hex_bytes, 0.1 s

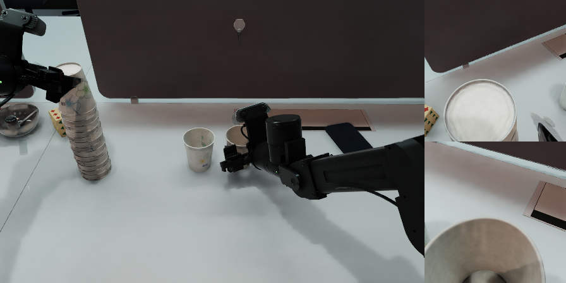R 64 523 599, -41 42 81, 89 -1 46, 66. L -279 323 559, 44 44 79, 87 0 -48, 81. Camera 583, 0 65 76, 100 0 0

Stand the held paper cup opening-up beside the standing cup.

80080080080080080001D8028078507FD8198042F4
